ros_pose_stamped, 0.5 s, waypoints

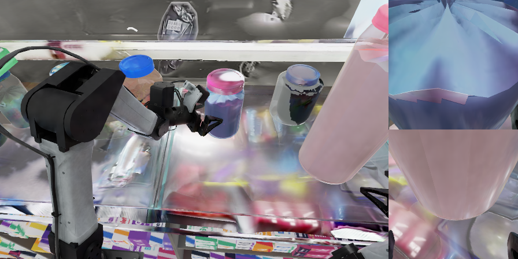R 219 -419 82, 70 48 -52, 54 -84 -4, 98. L 442 4 101, 51 -81 -30, -84 -54 0, 98. Camera -82 -5 568, 68 9 -72, 8 -100 -4
right_pose: {position: {x: 0.2185, y: -0.4189, z: 0.0821}, orientation: {x: -0.840, y: -0.237, z: -0.464, w: 0.155}}
right_gripper: {position: 0.0979}
left_pose: {position: {x: 0.4418, y: 0.0037, z: 0.1010}, orientation: {x: 0.706, y: -0.387, z: 0.519, w: 0.287}}
left_gripper: {position: 0.0982}

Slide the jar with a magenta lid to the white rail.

right_pose: {position: {x: 0.2376, y: -0.4168, z: 0.0916}, orientation: {x: -0.803, y: -0.250, z: -0.516, w: 0.163}}
right_gripper: {position: 0.0978}
left_pose: {position: {x: 0.4914, y: -0.0483, z: 0.0977}, orientation: {x: 0.713, y: -0.371, z: 0.525, w: 0.279}}
